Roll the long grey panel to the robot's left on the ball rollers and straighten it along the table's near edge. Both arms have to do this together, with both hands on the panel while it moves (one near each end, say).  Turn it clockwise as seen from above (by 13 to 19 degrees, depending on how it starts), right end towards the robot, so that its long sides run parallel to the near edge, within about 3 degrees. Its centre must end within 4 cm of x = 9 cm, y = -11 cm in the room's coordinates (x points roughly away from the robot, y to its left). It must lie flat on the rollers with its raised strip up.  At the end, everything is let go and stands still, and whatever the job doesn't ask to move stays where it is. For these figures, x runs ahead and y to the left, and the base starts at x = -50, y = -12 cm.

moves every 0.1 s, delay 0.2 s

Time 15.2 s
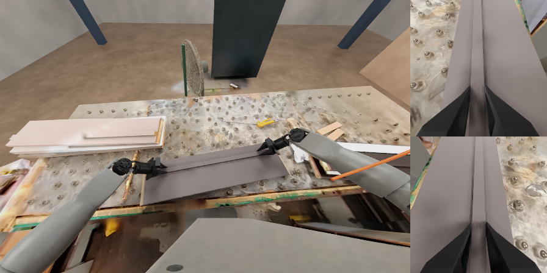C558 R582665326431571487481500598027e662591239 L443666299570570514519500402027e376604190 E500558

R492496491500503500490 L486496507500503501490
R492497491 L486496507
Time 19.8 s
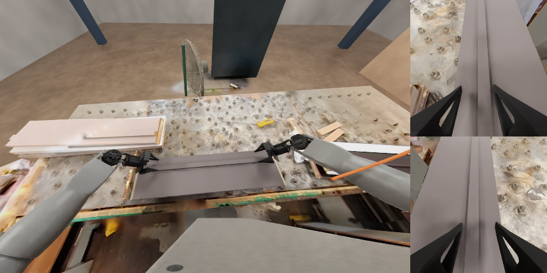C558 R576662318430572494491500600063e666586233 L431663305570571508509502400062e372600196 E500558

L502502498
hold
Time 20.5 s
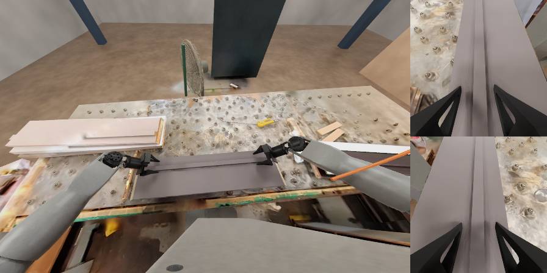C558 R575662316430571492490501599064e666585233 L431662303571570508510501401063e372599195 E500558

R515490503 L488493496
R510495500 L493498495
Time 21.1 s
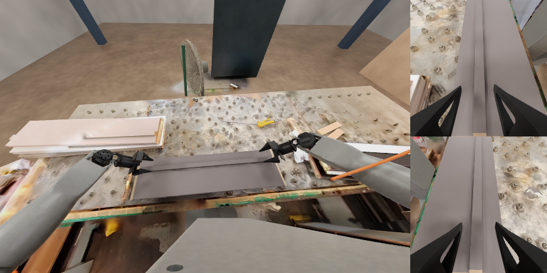C558 R582656317430571493490500599064e668580231 L425657303571570508510501401063e370595193 E500558

R506497501 L495498498
R504498501 L497498499
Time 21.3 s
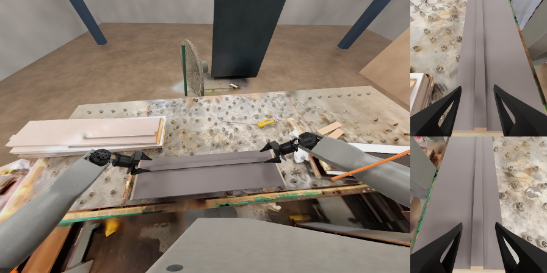C558 R583655317430571492490501599064e669580231 L424656302571570508510501401063e370595193 E500558

R502498500
hold
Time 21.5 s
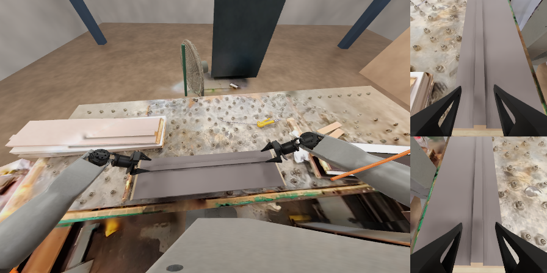C558 R584655317430571492490501599064e669579231 L423656302571570508510501401063e370595193 E500558

hold
hold
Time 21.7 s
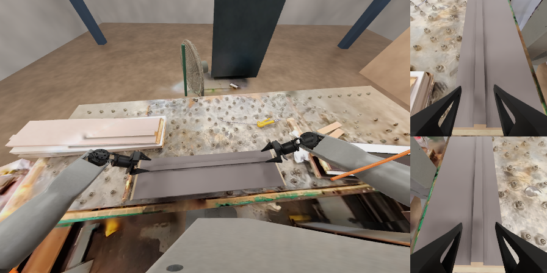C558 R584655317430571492490501599064e669579231 L423656302571570508510501401063e370595193 E500558

hold
hold
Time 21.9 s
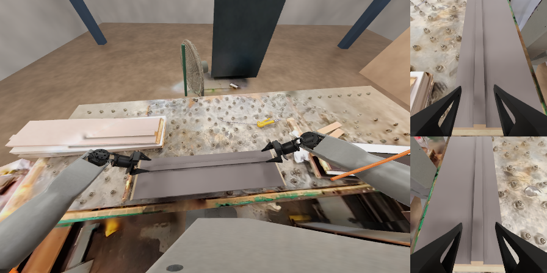C558 R584655317430571492490501599064e669579231 L423656302571570508510501400063e370594193 E500558

hold
hold
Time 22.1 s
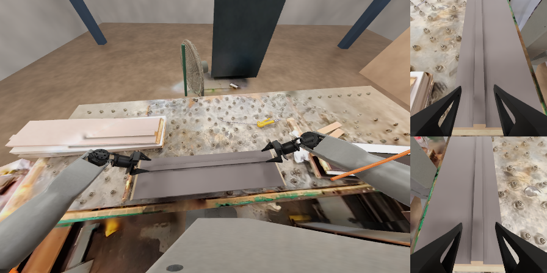C558 R584655317430571492490501599064e669579231 L423656302571570508510501400063e370594193 E500558

hold
hold
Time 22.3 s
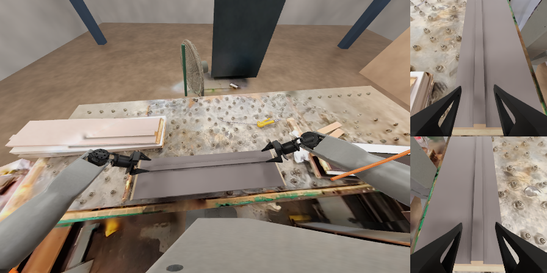C558 R584655317430571492490501599064e669579231 L423655302571570508510501400063e369594193 E500558

hold
hold
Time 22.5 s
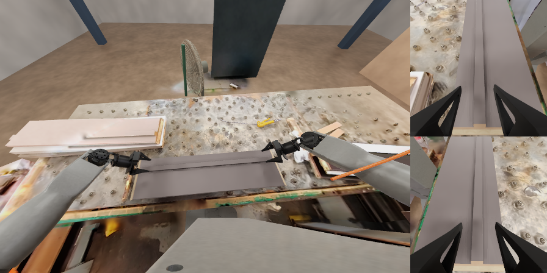C558 R584655317430571492490501599064e669579231 L423655302571570508510501400063e369594193 E500558

hold
hold
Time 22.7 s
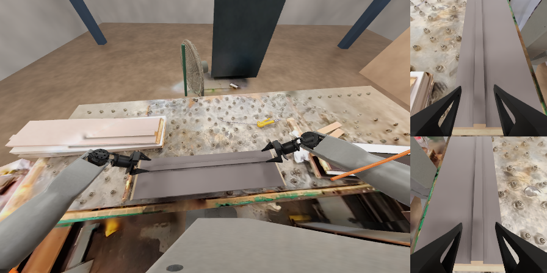C558 R584655317430571492490501599064e669579231 L423655302571570508510501400063e369594193 E500558

hold
hold
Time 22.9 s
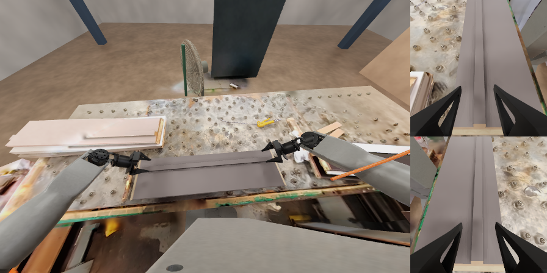C558 R584655317430571492490501599064e669579231 L423655302571570508510501400063e369594193 E500558

done
